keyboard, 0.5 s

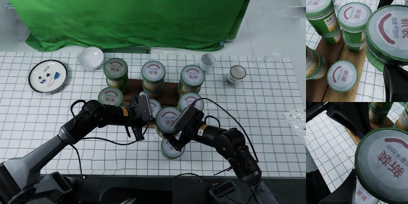R 88 693 195, -55 73 40, 59 1 80, 93. L 9 692 212, 68 72 13, 18 1 -98, 0. Camera 938, 2 93 38, 100 -2 0

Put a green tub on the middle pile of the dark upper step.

R> a27 r40 w76 e1 x40 L> a24 r41 w74 q5 l2
